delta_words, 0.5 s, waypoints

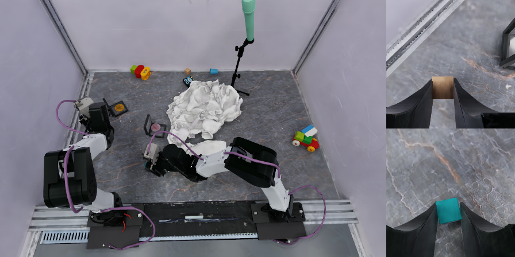R -166 870 330, -90 39 20, 21 -1 98, 28. L -403 814 489, -63 48 60, 71 6 70, 24. Camera 902, 2 86 51, 100 -2 0

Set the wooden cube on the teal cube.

R down 12 near 2 tipnear 1 cw 1 tipleft 1 close 20 L right 29 up 9 near 4 tipaway 4 cw 8 close 16
